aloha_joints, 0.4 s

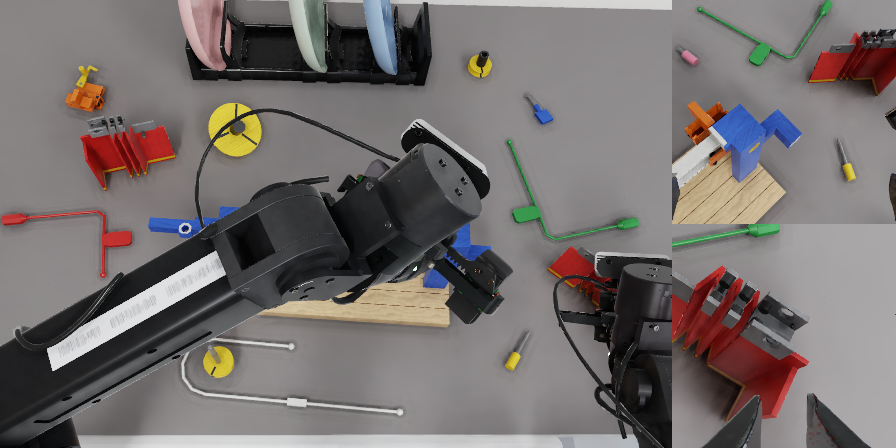R joints -7 41 35 -41 21 -9, 219 -398 142, 54 -46 -71, -23 -88 41, 19. L joints -66 107 125 -64 -7 -17, 229 -123 323, 39 -57 -72, -73 -67 13, 85. Camera -5 9 853, 42 -4 -91, 0 -100 4
[-1.155, 1.866, 2.190, -1.115, -0.114, -0.295, 0.99, -0.118, 0.719, 0.604, -0.709, 0.363, -0.149, 0.22]

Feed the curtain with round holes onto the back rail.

[-1.155, 1.866, 2.190, -1.115, -0.114, -0.295, 1.00, -0.152, 0.656, 0.523, -0.617, 0.368, 0.014, 0.22]
